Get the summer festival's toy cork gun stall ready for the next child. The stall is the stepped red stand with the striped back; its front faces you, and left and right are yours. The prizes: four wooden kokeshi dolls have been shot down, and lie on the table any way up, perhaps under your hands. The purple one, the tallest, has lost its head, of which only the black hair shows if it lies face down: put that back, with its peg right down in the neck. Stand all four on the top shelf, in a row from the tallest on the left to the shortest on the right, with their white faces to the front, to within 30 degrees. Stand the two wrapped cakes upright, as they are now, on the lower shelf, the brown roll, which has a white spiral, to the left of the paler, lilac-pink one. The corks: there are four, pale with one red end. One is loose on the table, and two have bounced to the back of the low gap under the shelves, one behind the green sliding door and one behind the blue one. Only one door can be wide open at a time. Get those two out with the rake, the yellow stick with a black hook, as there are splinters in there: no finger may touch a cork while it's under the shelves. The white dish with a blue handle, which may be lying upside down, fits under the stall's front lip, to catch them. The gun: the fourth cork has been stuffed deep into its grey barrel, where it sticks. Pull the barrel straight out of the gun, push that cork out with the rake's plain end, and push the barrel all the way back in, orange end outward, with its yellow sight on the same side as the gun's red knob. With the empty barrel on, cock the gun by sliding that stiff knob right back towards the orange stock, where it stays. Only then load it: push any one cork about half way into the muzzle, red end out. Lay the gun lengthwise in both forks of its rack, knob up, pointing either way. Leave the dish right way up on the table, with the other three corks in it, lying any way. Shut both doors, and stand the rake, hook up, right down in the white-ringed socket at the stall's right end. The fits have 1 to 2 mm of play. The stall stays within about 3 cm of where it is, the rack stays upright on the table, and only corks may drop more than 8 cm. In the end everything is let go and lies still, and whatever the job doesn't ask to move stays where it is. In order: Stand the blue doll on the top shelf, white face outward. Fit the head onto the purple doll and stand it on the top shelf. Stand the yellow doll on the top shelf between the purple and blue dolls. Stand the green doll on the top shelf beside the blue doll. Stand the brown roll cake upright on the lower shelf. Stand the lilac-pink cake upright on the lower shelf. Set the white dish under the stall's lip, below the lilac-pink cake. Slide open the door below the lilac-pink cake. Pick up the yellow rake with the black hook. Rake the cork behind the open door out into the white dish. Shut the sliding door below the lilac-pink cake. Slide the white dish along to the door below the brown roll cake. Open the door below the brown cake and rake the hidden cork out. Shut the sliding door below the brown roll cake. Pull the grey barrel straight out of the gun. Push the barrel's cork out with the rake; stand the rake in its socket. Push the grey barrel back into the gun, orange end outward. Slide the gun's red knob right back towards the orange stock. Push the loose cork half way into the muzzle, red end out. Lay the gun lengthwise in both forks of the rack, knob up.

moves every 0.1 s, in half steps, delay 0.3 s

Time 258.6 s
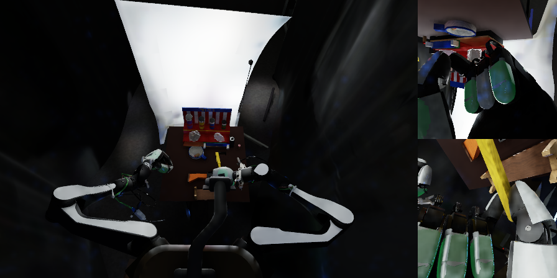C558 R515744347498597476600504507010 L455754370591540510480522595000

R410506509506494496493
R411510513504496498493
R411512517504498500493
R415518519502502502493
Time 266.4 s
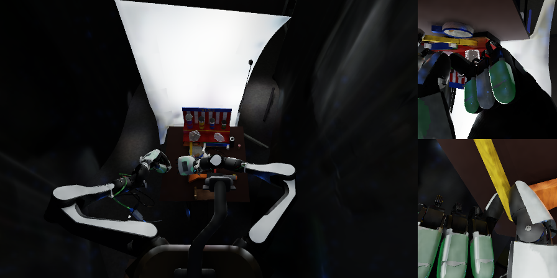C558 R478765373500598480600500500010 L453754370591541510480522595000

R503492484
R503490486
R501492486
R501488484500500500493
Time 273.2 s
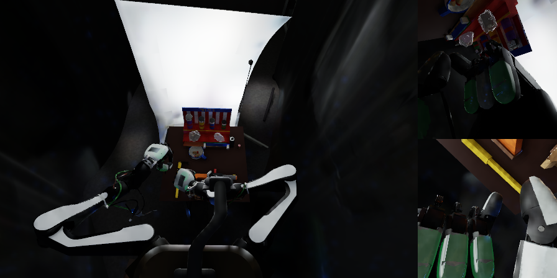C558 R478754349483598486587509452029 L457737367575566500512486598000

R576496526492542508506 L565492510521530515500
R576500526492542508506 L563500512521530517500
R574506524492540508507 L559506520523528517500
R576510524492540508506 L559510522523530519500
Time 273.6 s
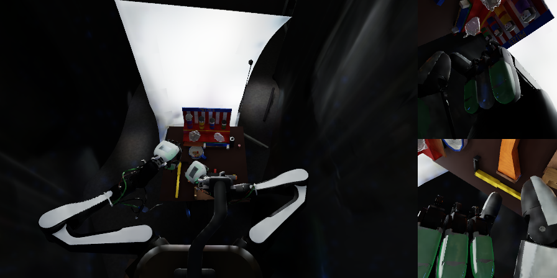C558 R492751354470595486568511428031 L467733368565576499534472590000

R578518523490540507507 L562516526523530519500
R578522523490540507506 L562522526521530519500
R576530524490540509506 L562530530521528519500
R578534525492542506506 L560534534521528519500
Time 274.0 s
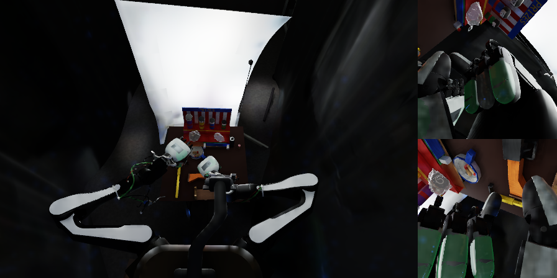C558 R503752357461591489549511413033 L475734372555584502551465578000

R578538523492540504507 L560540538521528519500
R573542522492538504506 L559542541523528521500
R551530515494524502505 L544530525515520513500
R555526513496518500506 L542532526513518511500
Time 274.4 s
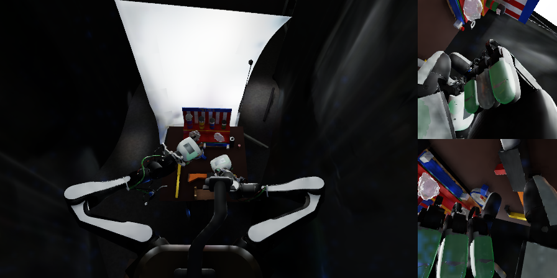C558 R517758361451587495520505402035 L485739380542590508571461559000

R561526512496520504506 L542538536517520513500
R559524508496518502505 L536534534513516511500
R562512506498510498505 L540538534513516513500
R560502502500502498505 L545542541517520515500
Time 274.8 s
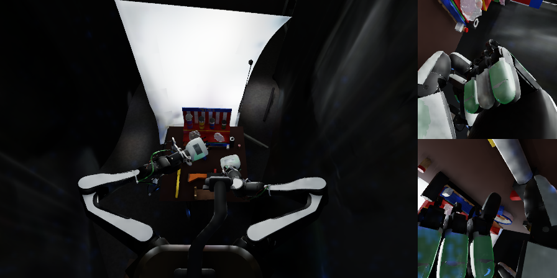C558 R527764364446584500503502400036 L492745387534593514582463544000

R554500503500502498505 L540540536515518511500
R536498502500502496505 L536538532513514509500
R518498501500502498505 L534532526510512507500
R506498500500500500505 L532530524510512507500
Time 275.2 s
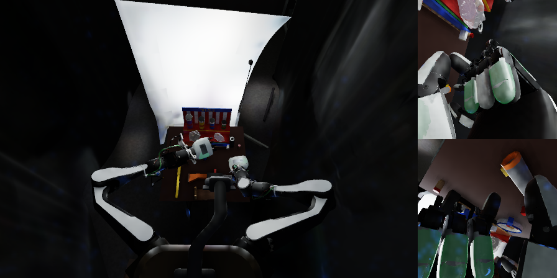C558 R536767365445584501497500400037 L497752395527594520590468531000

L529524518508510506500
L523520515506508504500
L519516509504506504500
L516512507502506504500
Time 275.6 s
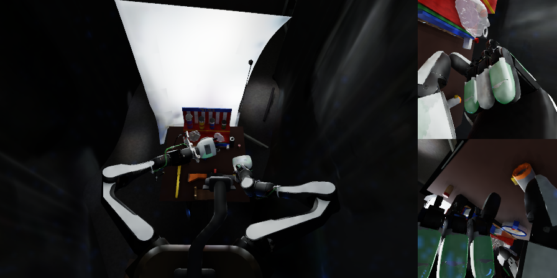C558 R540767365446584502496500400037 L501757400524594525593471522000

L514512507
L515510509504504502500
L513510509504504502500
L514512505504504502500
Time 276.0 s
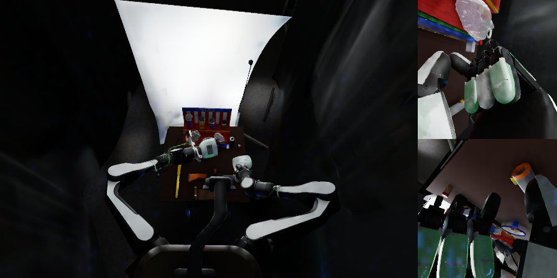C558 R540767365446584502496500400037 L504761402522594527595473517000

L510508503
L508504498
L506500498
L506500498
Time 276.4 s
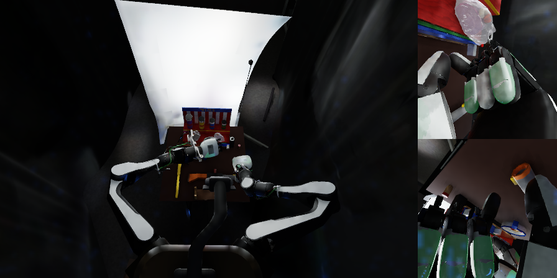C558 R540767365446584502496500400037 L505762405521593529595474515000

L506500498
L506500498
L506500498
L506500498
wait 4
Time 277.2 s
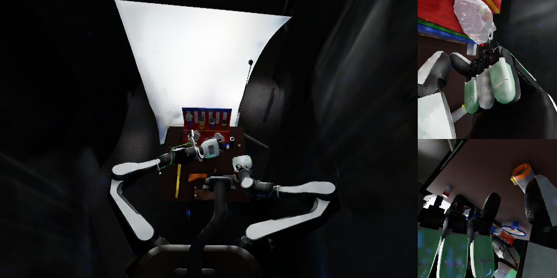C558 R540767365446584502496500400037 L506763404521593529595474514000

hold
L502510508
L505522516
L493534518
L481538521
L453526515
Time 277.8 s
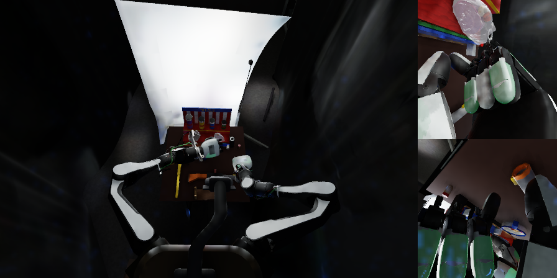C558 R540767365446584502496500400037 L506763405522593529595474514000

L430512510
L442506505
L426504510
L419504511
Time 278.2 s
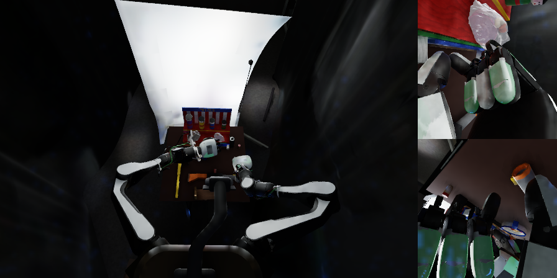C558 R540767365446584502496500400037 L503768408523593529595472512000

L426504510500496504500
L430504510500496504500
L434504510500496504500
L439504512500496504500
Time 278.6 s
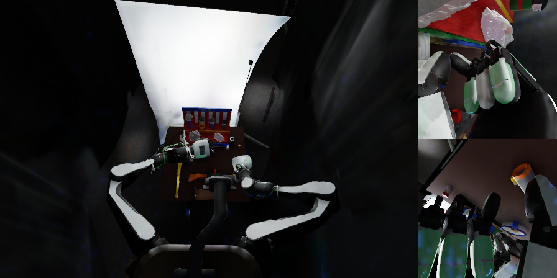C558 R540767365446584502496500400037 L494768407524593528595472511000

L445504511500496506500
L455506511500496506500
L461506510500494504500
L463506510500494504500
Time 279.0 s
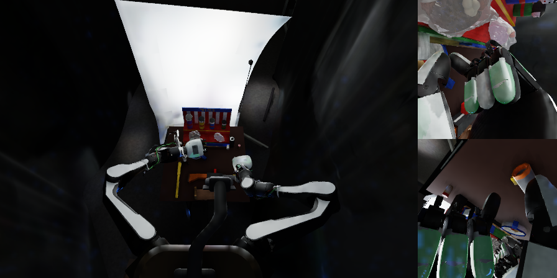C558 R540767365446584502496500400037 L486768408525593528595471511000

L462506508500496506500
L462506508500496506500
L463506510500496504500
L465506510500494504500
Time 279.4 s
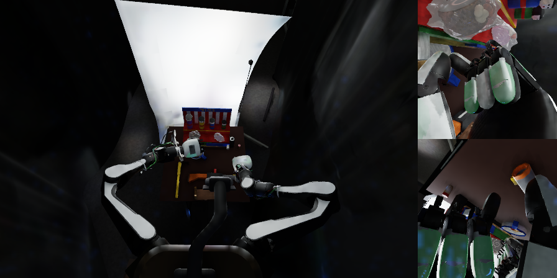C558 R540767365446584502496500400037 L483768408525593528595471511000

L471506510500494504500
L476506507500496506500
L480506507500496506500
L481506509500496504500
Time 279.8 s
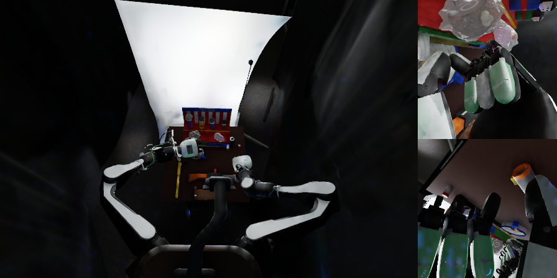C558 R540767365446584502496500400037 L480768408525593528595471511000

L481506509500494504500
L483506509500494504500
L482506507500496506500
L482506507500496506500
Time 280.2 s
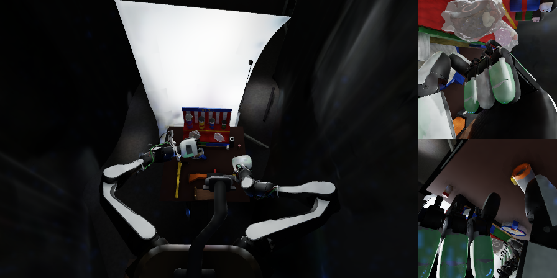C558 R540767365446584502496500400037 L479768408525593528595471511000

L482506507500496504500
L482506507500496504500
L482506507500496504500
L482506507500496504500
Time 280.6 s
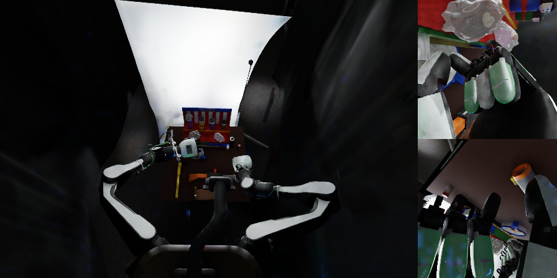C558 R540767365446584502496500400037 L479768408525593528595472511000

L482506507500496504500
L482506507500496504500
L482506507500496504500
L484506507500494504500
L482506507500494506500
L484506507500496506500
L484506507
L484506507
L484506507
L484506507
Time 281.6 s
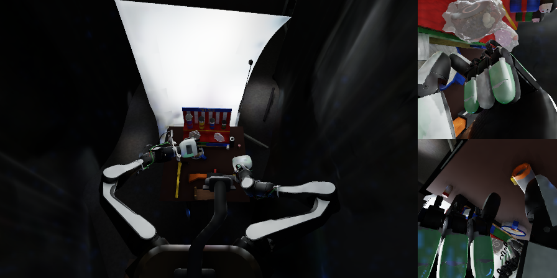C558 R540767365446584502496500400037 L479768408524593528595472511000

L484504507
L486504507
L486504507
L486506507
L482506507
L480504505
L478504505
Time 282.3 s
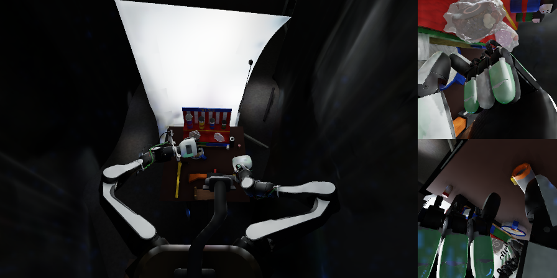C558 R540767365446584502496500400037 L478768408524593528595472511000

L478506505
L478506505
L478506505
L478506505
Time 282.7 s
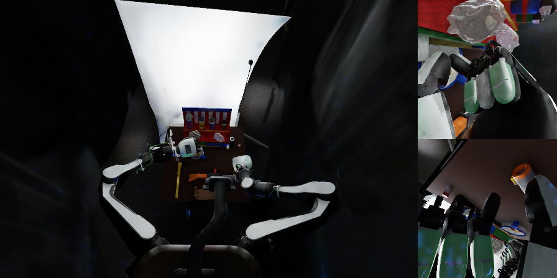C558 R540767365446584502496500400037 L477768408524593528595472512000

L478506505
L476504505
L476506505
L480506505
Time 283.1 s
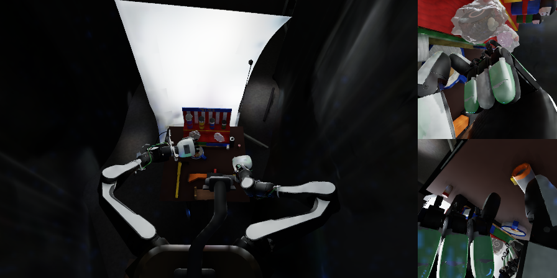C558 R540767365446584502496500400037 L476768408524593528595472511000

L500500500500500500500
hold
hold
hold
